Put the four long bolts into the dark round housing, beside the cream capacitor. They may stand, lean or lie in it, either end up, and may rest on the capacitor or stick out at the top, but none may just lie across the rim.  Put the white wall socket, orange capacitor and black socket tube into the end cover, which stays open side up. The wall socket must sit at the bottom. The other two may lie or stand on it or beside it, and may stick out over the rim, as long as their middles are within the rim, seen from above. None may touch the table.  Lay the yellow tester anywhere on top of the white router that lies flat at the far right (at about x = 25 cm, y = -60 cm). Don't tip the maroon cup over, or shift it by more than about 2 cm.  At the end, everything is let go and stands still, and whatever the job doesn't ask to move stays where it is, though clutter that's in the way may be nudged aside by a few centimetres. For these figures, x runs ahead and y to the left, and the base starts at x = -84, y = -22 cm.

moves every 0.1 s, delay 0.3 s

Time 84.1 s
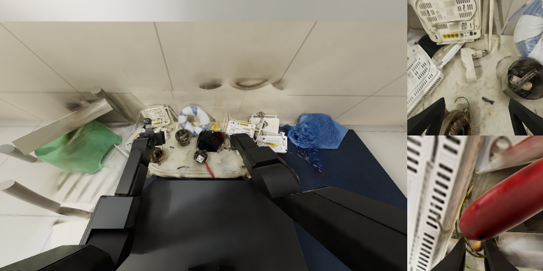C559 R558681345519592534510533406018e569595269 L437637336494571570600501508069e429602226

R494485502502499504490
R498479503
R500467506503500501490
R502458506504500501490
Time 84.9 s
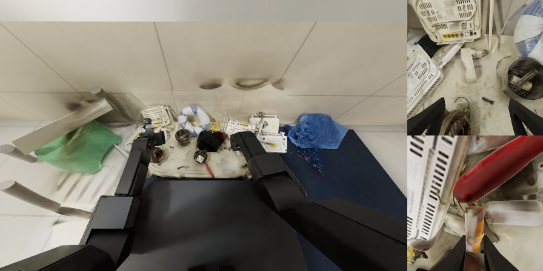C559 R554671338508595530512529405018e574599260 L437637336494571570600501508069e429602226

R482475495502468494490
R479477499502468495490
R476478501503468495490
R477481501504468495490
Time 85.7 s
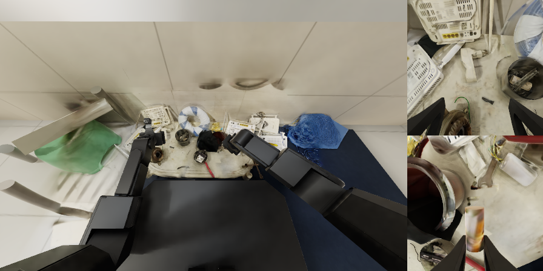C559 R539656324493597525577521440018e593588270 L437637336494571570600501508069e429602226

R478494497504468495490
R480496498505469495490
R478498497506469495490
R476499496506468495490
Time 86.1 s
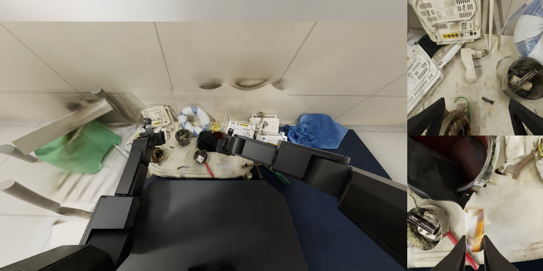C559 R529655320488597523597516482018e594578282 L437637336494571570600501508069e429602226

R471500496505468497490
R471500499506469497490
R475504502507470497490
R477507503507470497490
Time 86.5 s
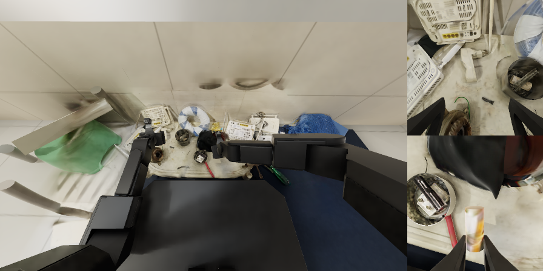C559 R520657315483596521596511527018e589571292 L437637336494571570600501508069e429602226

R478508505507472497490
R477509507507473497490
R480509511507479498490
R482509513506485498490
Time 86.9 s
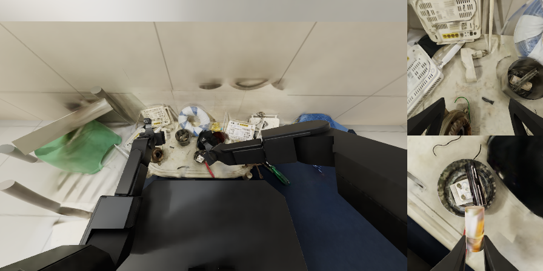C559 R508660310474595518574507567018e579567299 L437637336494571570600501508069e429602226

R488507515505493499490
R490504517504498499490e492506497
R496501514e499505497
R498500509
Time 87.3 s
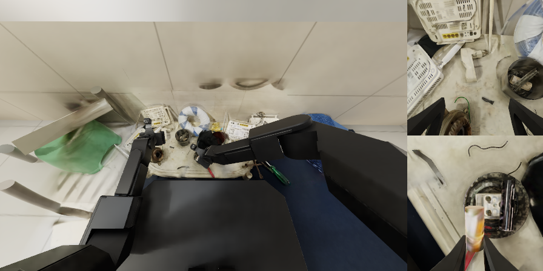C559 R499664308471595514552503586018e570566301 L437637336494571570600501508069e429602226

R500499506
R500498506
R500498506
R499498506
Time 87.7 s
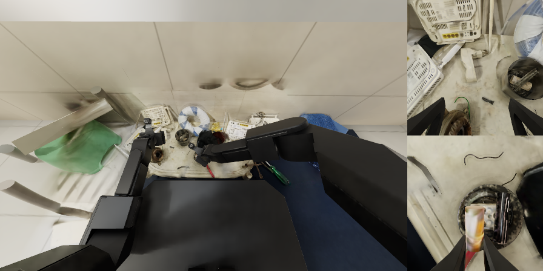C559 R498665311471594517550500587018e568568301 L437637336494571570600501508069e429602226

R499499505
R499499503
R499499502
R499499502
R499499502
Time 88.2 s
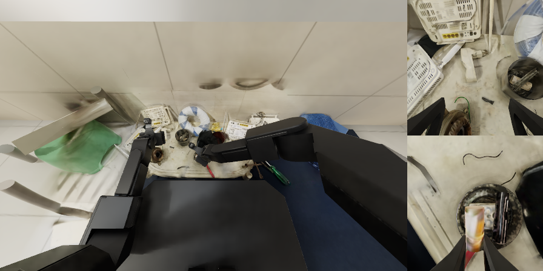C559 R498665311471594517551500586018e568568301 L437637336494571570600501508069e429602226

hold
hold
hold
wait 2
R500508499
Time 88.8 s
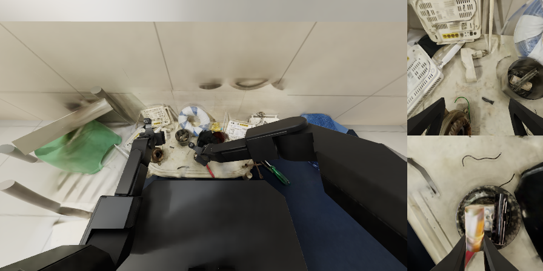C559 R498665312471594517551500586018e567567301 L437637336494571570600501508069e429602226

R500516498
R501524497
R504529493
R505527491e497519486
R505520494e499516488
R503511498
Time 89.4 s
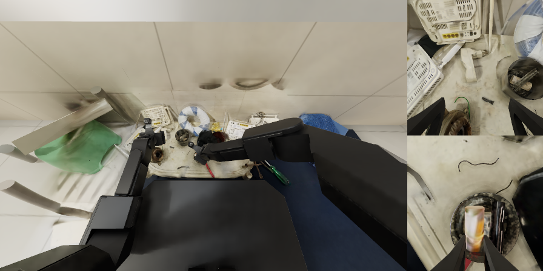C559 R497670313470594518550500586018e565569299 L437637336494571570600501508069e429602226

R502506499
R500504498
R501504497
R501504497
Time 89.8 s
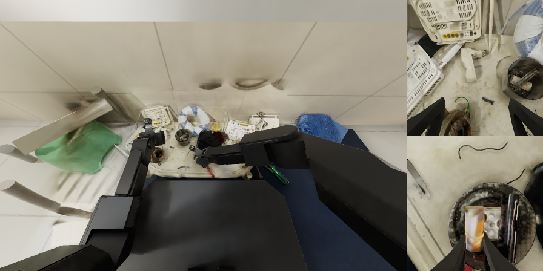C559 R498674312471594517550500586018e564573297 L437637336494571570600501508069e429602226

R501504497
R501504497500500500514
R501503497500500500508
R502503498500500500506
hold
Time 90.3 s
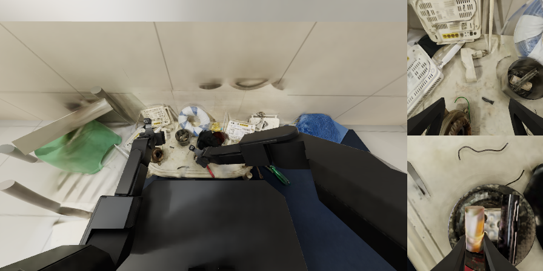C559 R498674312471594517550500586018e564573297 L437637336494571570600501508069e429602226

hold
hold
hold
hold
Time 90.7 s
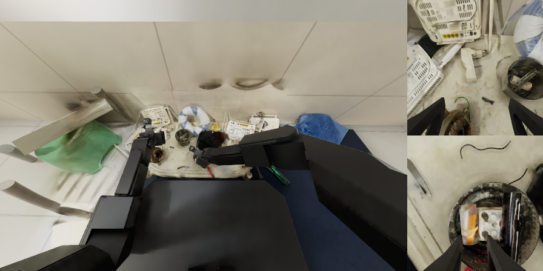C559 R497675311471594517550500586025e564573296 L437637336494571570600501508069e429602226

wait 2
R501493500
R502485499
R505468500500499500535
R506453503500498501535
R506448509501498503522
R506453508501499503500
R504469501
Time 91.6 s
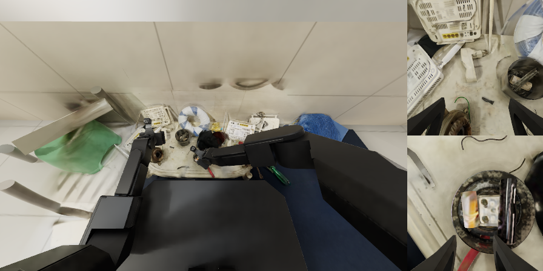C559 R501669310474595516551500586047e569571298 L437637336494571570600501508069e429602226

R500479498
R499488499
R499492501
R499494503
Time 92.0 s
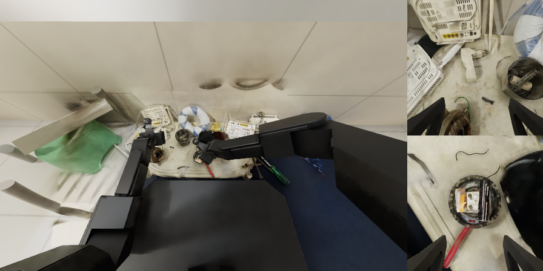C559 R504656312472594517551500586059e578563302 L437637336494571570600501508069e429602226

R500495503
R499495503
R500496503
R500498501
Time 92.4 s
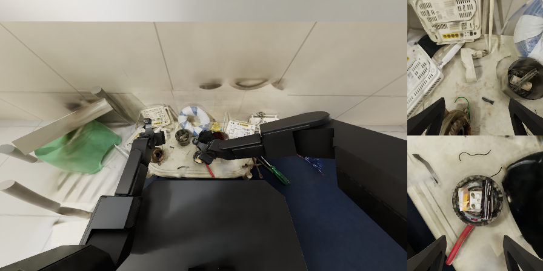C559 R504654312471594517550500586059e579562302 L437637336494571570600501508069e429602226

hold
hold
hold
hold
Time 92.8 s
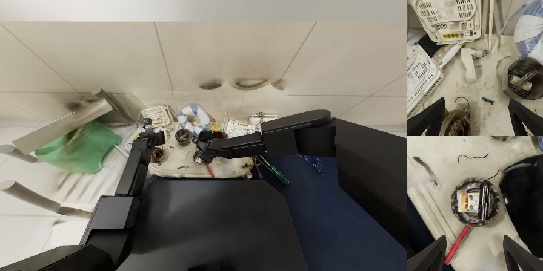C559 R504653313471594517550500586059e579562302 L437637336494571570600501508069e429602226

hold
hold
hold
hold
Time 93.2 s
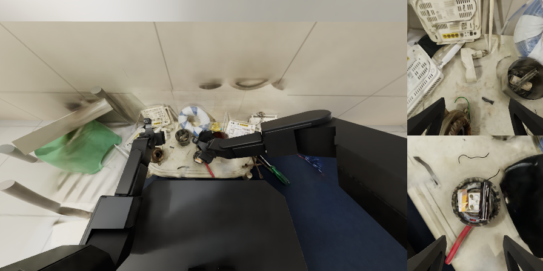C559 R504653312471594517550500586059e579562302 L437637336494571570600501508069e429602226

hold
hold
hold
hold
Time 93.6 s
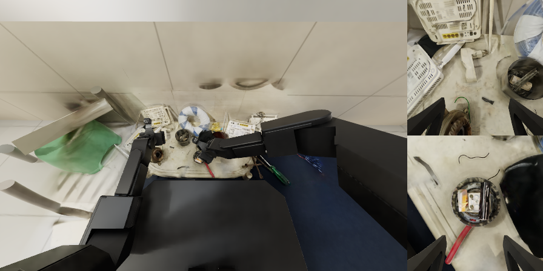C559 R504653312471594517550500586059e579561302 L437637336494571570600501508069e429602226

hold
hold
hold
hold
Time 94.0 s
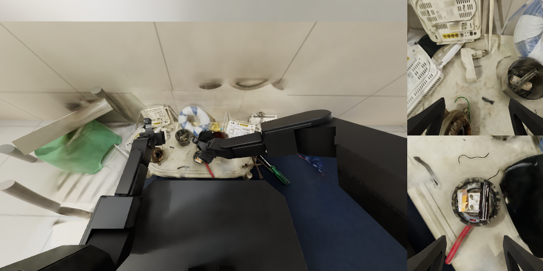C559 R504653312471594517550500586059e579561302 L437637336494571570600501508069e429602226

done
